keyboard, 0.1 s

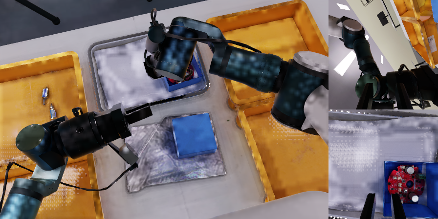R 0 785 427, -13 94 32, 94 1 34, 23. L -43 651 243, 93 -7 36, -13 86 50, 33. Camera 875, 0 94 35, 100 0 0

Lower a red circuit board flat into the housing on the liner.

R> a1 f17 w2 e1 x1
